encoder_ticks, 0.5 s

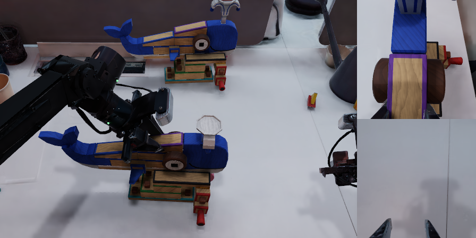R joints -11 74 60 -40 -9 -13, 342 -335 168, 57 6 -82, 11 -99 0, 30. L joints -21 115 108 -64 39 65, 383 39 184, -2 -69 -72, -100 3 0, 31. Camera 6 2 707, 64 0 -77, 1 -100 1
1926,2886,2728,1591,1943,1896,30,1809,3358,3282,1322,2492,2784,31

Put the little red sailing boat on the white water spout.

1926,2886,2728,1591,1943,1896,30,1809,3377,3247,1325,2435,2779,18
